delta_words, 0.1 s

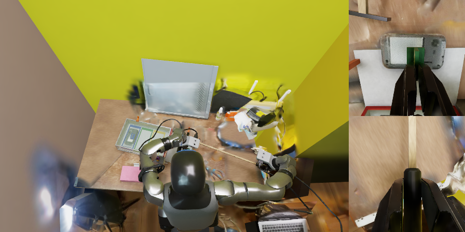R 410 1058 315, -39 90 19, 44 1 90, 18. L 37 1095 425, 21 98 -7, -28 -1 -96, 4. Camera 1156, -2 87 50, 100 2 0

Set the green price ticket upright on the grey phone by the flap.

R right 0 tipaway 0 close 18 L right 13 up 3 near 2 tipright 1 close 4
